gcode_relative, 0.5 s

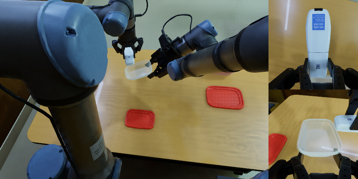R 476 60 102, -20 75 -63, 97 25 -2, 66. L 541 158 130, 0 1 -100, 20 -98 -1, 44. Camera -105 2 760, 58 13 -81, 14 -99 -7

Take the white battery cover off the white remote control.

T1 G91 G1 X-31.8 Y102.5 Z-59.6 A6.7 B0.6 C2.2 S26.8
T2 G91 G1 X0.1 Y-0.3 Z0.2 A0.0 B0.0 C0.0 S3.2
